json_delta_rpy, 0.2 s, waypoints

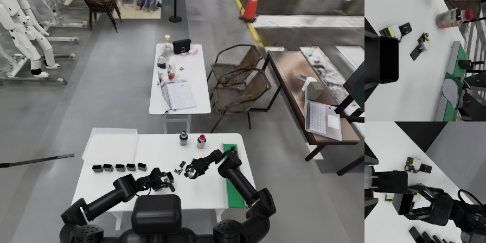R 420 -148 190, -15 64 -75, 82 50 27, 46. L 428 -18 89, 35 -78 -52, -91 -41 1, 56. Camera -62 -56 1307, 62 -4 -78, -3 -100 3

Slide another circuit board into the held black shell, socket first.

{"right": {"position": {"x": -13.5, "y": 12.2, "z": 10.2}, "rotation": {"roll": 5.1, "pitch": 5.7, "yaw": -5.7}, "grip": 0.01}, "left": {"position": {"x": -6.4, "y": -8.7, "z": 4.2}, "rotation": {"roll": 0.0, "pitch": -0.5, "yaw": -3.9}, "grip": 0.14}}
